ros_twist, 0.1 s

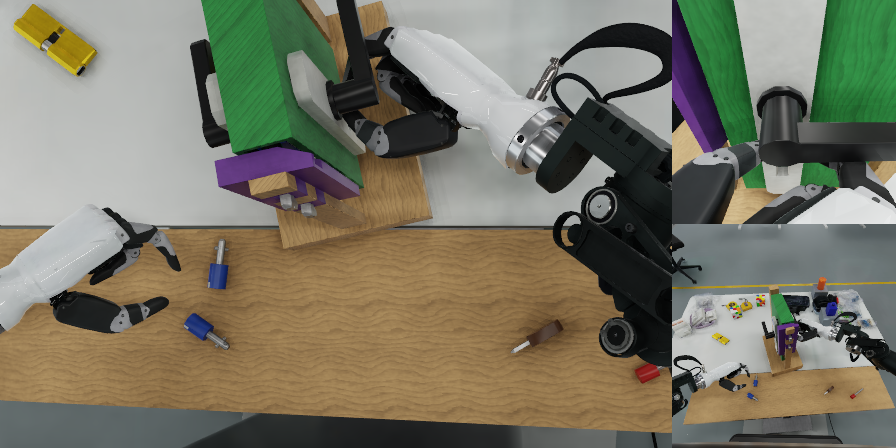R 451 -5 190, -30 90 -33, 95 32 0, 0, tips -4 126 200, -3 148 204, -13 120 143, -34 125 144, -52 130 146. L 289 169 86, -17 -74 -65, 95 -29 8, 29, tips 11 110 206, 12 160 211, 20 119 144, 41 125 145, 59 131 146. Camera 317 -162 859, 6 22 -97, 12 -97 -21

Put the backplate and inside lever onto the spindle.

right_twist: {linear: {x: 0.000, y: 0.000, z: 0.000}, angular: {x: 0.00, y: 0.00, z: 0.00}}
right_gripper: {position: 0.000}
right_thumb: {thumb_x: 0.000, thumb_y: 0.000, thumb_z: 0.000}
right_index: {index_x: 0.000, index_y: 0.000, index_z: 0.000}
right_middle: {middle_x: 0.000, middle_y: 0.000, middle_z: 0.000}
right_ring: {ring_x: 0.000, ring_y: 0.000, ring_z: 0.000}
right_little: {little_x: 0.000, little_y: 0.000, little_z: 0.000}
left_twist: {linear: {x: -0.077, y: 0.044, z: -0.067}, angular: {x: 0.64, y: -0.03, z: -0.26}}
left_gripper: {position: 0.028}
left_thumb: {thumb_x: 0.000, thumb_y: 0.000, thumb_z: 0.000}
left_index: {index_x: 0.000, index_y: 0.000, index_z: 0.000}
left_middle: {middle_x: 0.000, middle_y: 0.000, middle_z: 0.000}
left_ring: {ring_x: 0.000, ring_y: 0.000, ring_z: 0.000}
left_little: {little_x: 0.000, little_y: 0.000, little_z: 0.000}
